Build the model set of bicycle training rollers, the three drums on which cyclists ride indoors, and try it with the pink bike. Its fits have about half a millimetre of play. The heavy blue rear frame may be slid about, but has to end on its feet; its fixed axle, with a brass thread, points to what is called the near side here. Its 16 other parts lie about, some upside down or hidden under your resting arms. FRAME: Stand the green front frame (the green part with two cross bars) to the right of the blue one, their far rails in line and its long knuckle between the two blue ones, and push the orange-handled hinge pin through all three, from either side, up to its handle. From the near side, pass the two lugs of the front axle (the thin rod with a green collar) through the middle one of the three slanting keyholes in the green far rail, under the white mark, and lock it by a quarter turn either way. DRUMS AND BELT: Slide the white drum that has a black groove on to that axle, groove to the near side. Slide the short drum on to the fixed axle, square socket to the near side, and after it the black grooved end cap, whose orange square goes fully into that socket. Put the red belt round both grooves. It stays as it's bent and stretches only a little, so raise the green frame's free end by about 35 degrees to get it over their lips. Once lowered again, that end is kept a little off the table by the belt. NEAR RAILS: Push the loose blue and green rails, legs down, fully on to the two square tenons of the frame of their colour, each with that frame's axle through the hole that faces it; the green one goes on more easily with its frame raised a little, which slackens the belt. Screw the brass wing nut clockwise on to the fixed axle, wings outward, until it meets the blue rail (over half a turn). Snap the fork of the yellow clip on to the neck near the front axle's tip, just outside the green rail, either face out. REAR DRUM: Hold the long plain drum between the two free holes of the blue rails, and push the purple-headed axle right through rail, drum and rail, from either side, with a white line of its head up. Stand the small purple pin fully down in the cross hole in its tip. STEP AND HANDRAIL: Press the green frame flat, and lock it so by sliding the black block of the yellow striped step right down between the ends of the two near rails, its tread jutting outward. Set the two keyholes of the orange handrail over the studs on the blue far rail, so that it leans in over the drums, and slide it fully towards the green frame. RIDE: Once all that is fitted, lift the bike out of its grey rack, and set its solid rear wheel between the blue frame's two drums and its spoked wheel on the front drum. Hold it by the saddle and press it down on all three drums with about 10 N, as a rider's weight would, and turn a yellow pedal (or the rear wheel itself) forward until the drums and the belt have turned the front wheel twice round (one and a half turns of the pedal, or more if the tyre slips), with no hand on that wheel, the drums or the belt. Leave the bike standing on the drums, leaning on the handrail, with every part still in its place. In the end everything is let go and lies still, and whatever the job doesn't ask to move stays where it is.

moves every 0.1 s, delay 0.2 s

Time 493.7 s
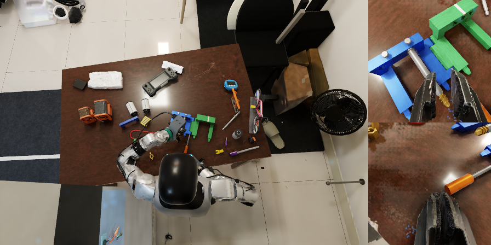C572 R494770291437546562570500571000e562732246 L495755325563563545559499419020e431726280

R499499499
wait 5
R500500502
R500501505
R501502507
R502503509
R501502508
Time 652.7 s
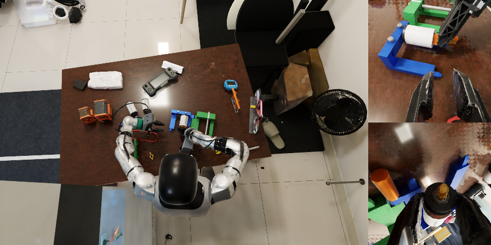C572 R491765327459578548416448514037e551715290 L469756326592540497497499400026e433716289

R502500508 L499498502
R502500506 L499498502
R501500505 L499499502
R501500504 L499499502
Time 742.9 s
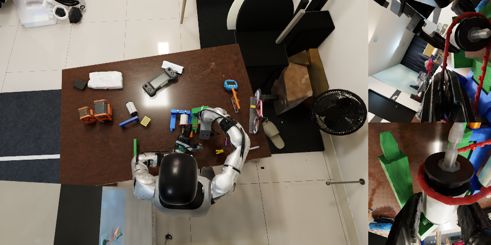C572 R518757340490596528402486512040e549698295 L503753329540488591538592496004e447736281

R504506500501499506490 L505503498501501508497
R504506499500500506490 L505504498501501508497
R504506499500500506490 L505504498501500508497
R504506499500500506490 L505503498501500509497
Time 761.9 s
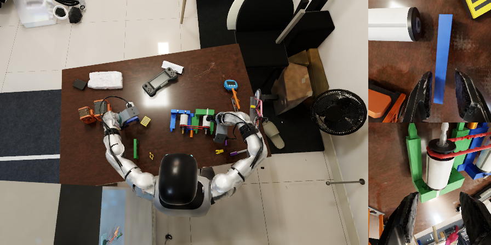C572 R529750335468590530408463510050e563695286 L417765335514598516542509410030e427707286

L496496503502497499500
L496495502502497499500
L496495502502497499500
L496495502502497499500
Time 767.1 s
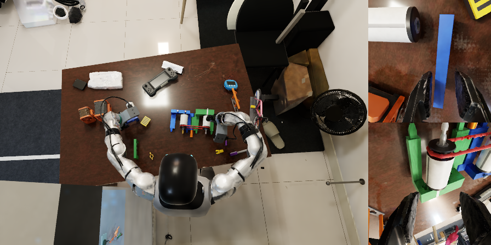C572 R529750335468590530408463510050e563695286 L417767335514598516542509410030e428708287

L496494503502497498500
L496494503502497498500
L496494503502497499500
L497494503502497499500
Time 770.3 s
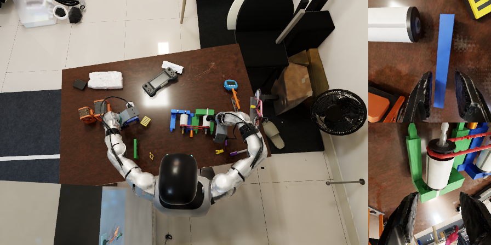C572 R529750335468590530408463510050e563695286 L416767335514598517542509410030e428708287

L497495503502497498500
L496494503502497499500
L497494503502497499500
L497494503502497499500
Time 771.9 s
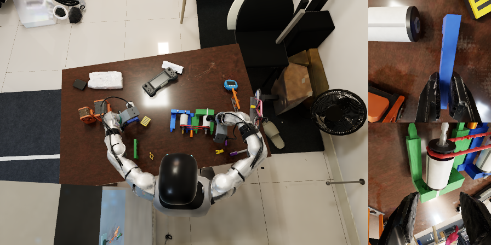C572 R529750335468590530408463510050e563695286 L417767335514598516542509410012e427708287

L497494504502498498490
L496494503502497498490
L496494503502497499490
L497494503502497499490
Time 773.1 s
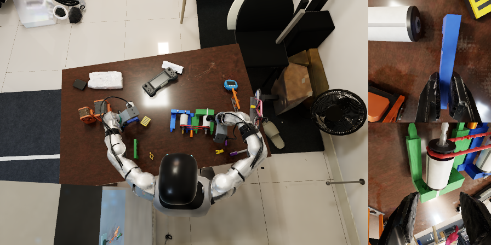C572 R529750335468590530408463510050e563695286 L417767335514598516542509410012e428708287

L496494503502497499490
L497494503502497499490
L496494503502497499490
L497494503503498499490
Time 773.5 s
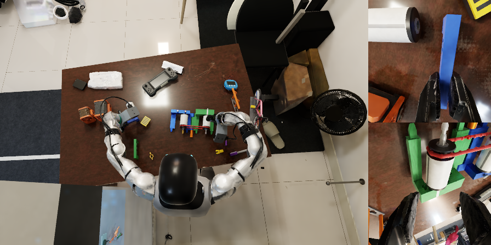C572 R529750335468590530408463510050e563695286 L417767335514598516542509410012e427708287

L496494504503497499490
L497495503502497499490
L496495503502497499490
L496494503502497499490
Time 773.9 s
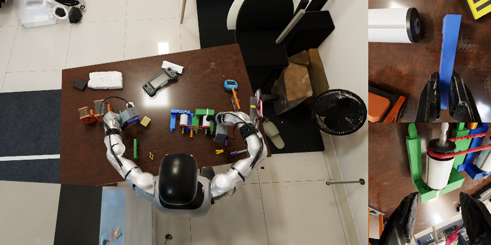C572 R529750335468590530408463510050e563695286 L417767335514598517542510410012e427708287

L496494503502497499490
L497494503502497499490
L496494503502497499490
L498483502502498499490
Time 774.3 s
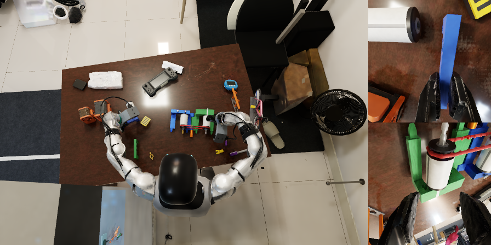C572 R529750335468590530408463510050e563695286 L417767335514598517542509410012e427708287

L499472500501498499490
L511470491496501498490
L522477482491504497490
L524483479490504497490
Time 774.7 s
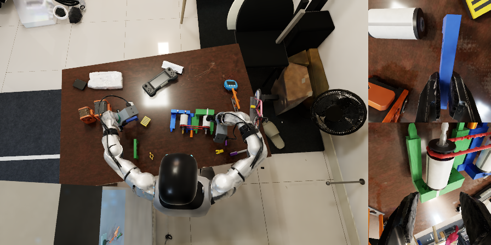C572 R529750335468590530408463510050e563695286 L417761335514598517542509410012e425704285

L528486479490505497490
L530487479491505497490
L527488481492505497490
L530491484494505497490
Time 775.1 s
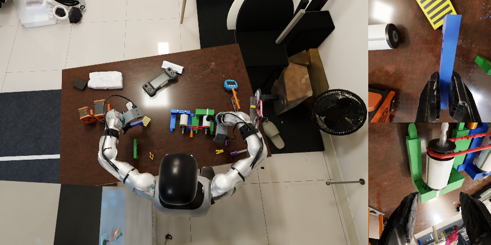C572 R529750335468590530408463510050e563695286 L427756326517599501534495406012e422699282

L534493487496506497490
L526494492498504498490
L528497495500504497490
L533499497501505497490
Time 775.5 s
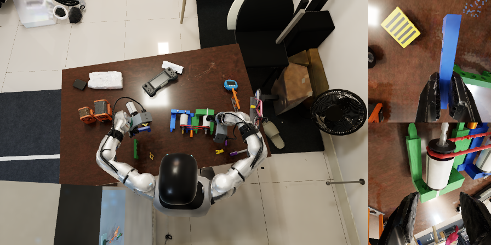C572 R529750335468590530408463510050e563695286 L436755320517598492526488404012e422697281

L539501498502507496490
L538501501503506497490
L537501503505505497490
L536503503505505497490
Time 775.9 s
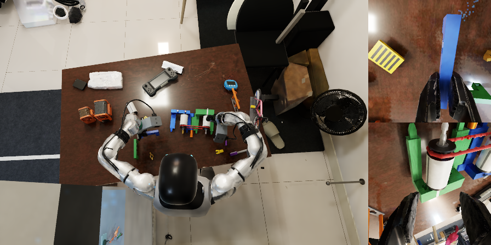C572 R529750335468590530408463510050e563695286 L447757317517598489516487402012e423698283

L536503504505505496490
L535504504504505497490
L535503504504505497490
L535503504505505497490
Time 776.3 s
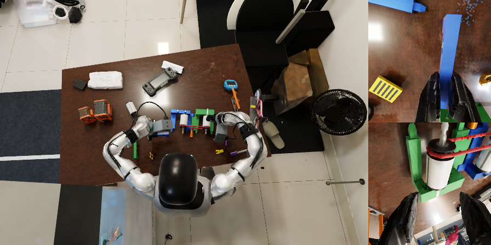C572 R529750335468590530408463510050e563695286 L460760316518598492507491401012e427700287

L532503504504504497490
L527502504504503497490
L522501505503502497490
L513498505502500498490e507497505
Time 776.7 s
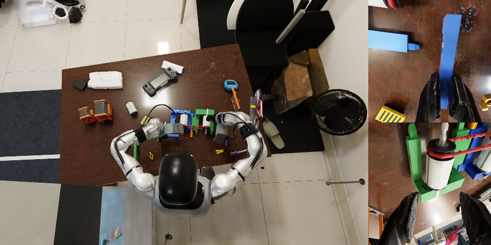C572 R529750335468590530408463510050e563695286 L472763316519598494497495400012e433703292

L512497505502500498490e507496505
L510498503501500498490
L511499503501500498490
L510498504501500498490
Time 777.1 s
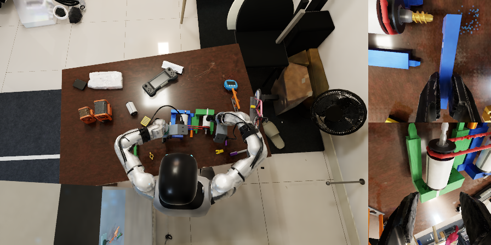C572 R529750335468590530408463510050e563695286 L477764316519598496493497400012e436704294

L510498504501500498490
L509498504501500499490
L509498504
L506498504501499499490
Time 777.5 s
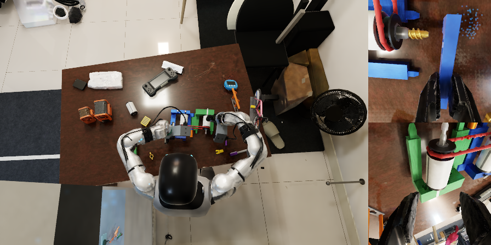C572 R529750335468590530408463510050e563695286 L480765315520598496490498401012e438705295

L504496505
L502496505
L502496504
L502495504
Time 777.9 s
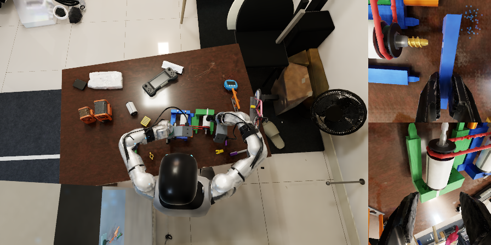C572 R529750335468590530408463510050e563695286 L482766315520598496489498401012e440705296

L502495504
L502495504
L502495504
L502495504
L502495504
L502495504
L502496504
L502497503
L501498502
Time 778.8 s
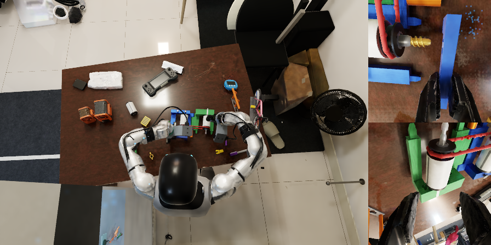C572 R529750335468590530408463510050e563695286 L482766316520598497490499401012e440705296

L501498501
L501498501
L501498501
L501498501
L501498501
L501498501
L501498501
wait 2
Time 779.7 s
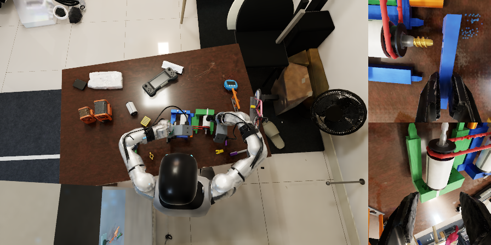C572 R529750335468590530408463510050e563695286 L482765317521598497490499400012e440705296

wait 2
L500501502
L501503504
L501504506500499499490
L500505507
L498505506
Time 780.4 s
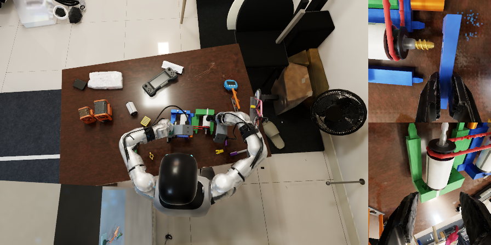C572 R529750335468590530408463510050e563695286 L483765317522597497490499400012e440705296

L498504505
L498503504
L499503505
L499503505
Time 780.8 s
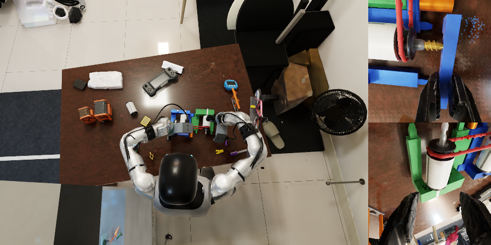C572 R529750335468590530408463510050e563695286 L483766319523597497491499400012e441705296

L498502506
L498501506
L499501506
L499501505
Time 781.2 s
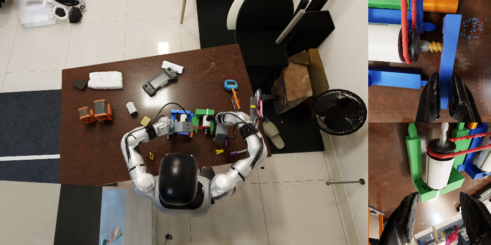C572 R529750335468590530408463510050e563695286 L483766321523597496491498400012e442706297

L499501504
L499500503
L499500503
L499500502
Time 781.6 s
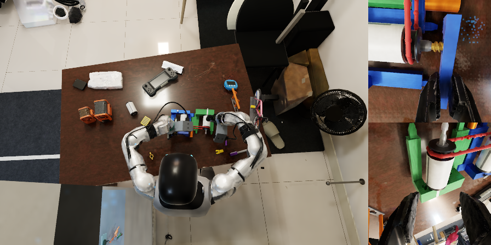C572 R529750335468590530408463510050e563695286 L483766321523597495491497400012e442706297

L499500502
L499500503
L498500503
L498500503
L499500503
L498500503
L499500503
L499500503
L498500503
L499500502
L499500503501500501507
L498501504
L498501504502500502500
L498501504502500502500
L498500504
L498500505
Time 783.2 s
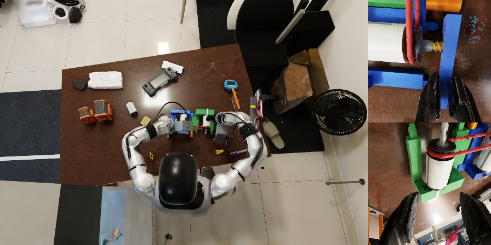C572 R529750335468590530408463510050e563695286 L483766322522597496491498400012e443706297

L498500506
L498500507
L498500507
L499500506
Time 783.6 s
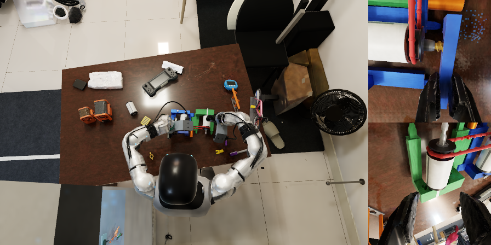C572 R529750335468590530408463510050e563695286 L483766323522597496492498400012e443706297

L499500506
L499500507
L499500507
L499500507
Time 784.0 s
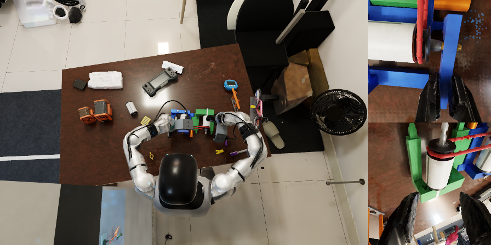C572 R529750335468590530408463510050e563695286 L483766324522597496492498400012e444706297

L499500506
L498500505
L499500504
L499500504503501501500
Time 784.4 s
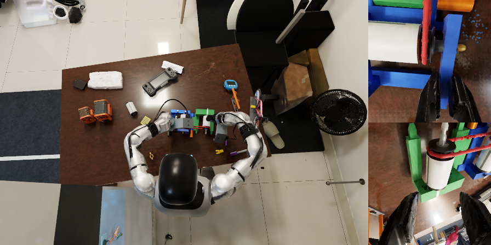C572 R529750335468590530408463510050e563695286 L483766325522597495492497400012e445706298

L498500504503501501500
L498500505503500501500
L498500505
L498500505
L498500504
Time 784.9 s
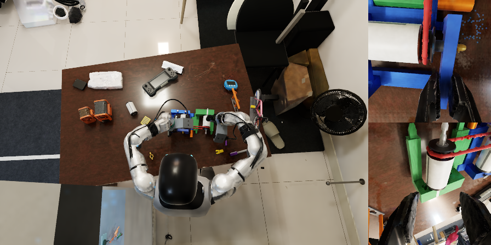C572 R529750335468590530408463510050e563695286 L483766325522597496492497400012e445706298

L498500504
L498500504
L498500504
L498500504
L498500505
L499500506
L500500504
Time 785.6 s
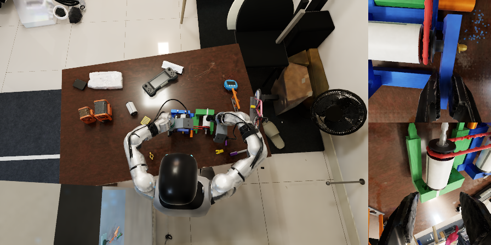C572 R529750335468590530408463510050e563695286 L483766325522598497492499400012e445706298

L500500503
L500500502499499500500
L500500503
L500500503
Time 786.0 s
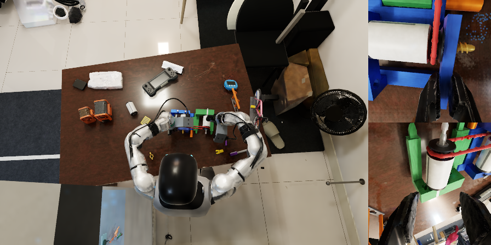C572 R529750335468590530408463510050e563695286 L484766327522598498492499400012e446706298

L500500503
L500500503
L500500503
L500500503
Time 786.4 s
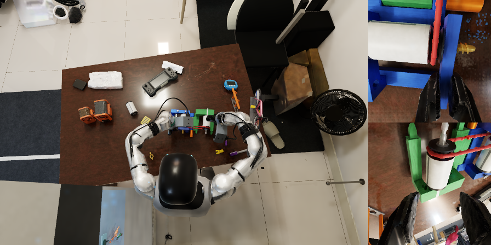C572 R529750335468590530408463510050e563695286 L484766327522598497492498400012e446706298

L500499503
L500500503
L500500503
L500500503
L500500503
L500500503
L500500502
L500499502
L500500502502500500516
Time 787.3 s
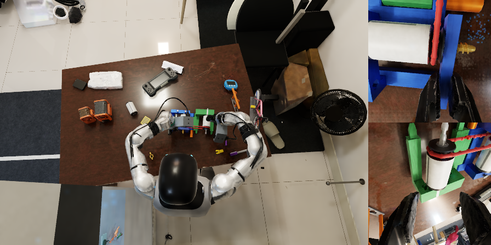C572 R529750335468590530408463510050e563695286 L484766327522598496492498400012e446706298

L500500502502500500516
L499500500500500500510
L499500497
L500500496
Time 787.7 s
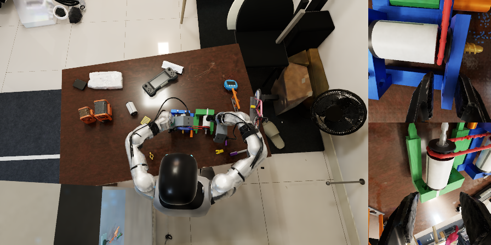C572 R529750335468590530408463510050e563695286 L484766329522598500493502400026e446706298

L500500496
L500500496
L500500496
L500500495
L498490495
L496481496
L496475496
L497473495
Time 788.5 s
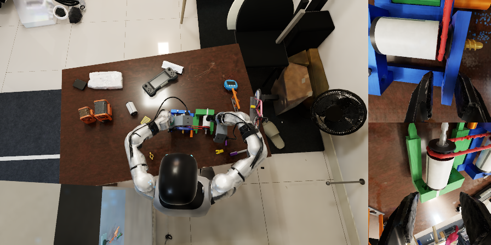C572 R529750335468590530408463510050e563695286 L482764329521598500493502400027e445704298

L499472494
L500472493497500499500
L501471493497501499500
L501471493496500499500
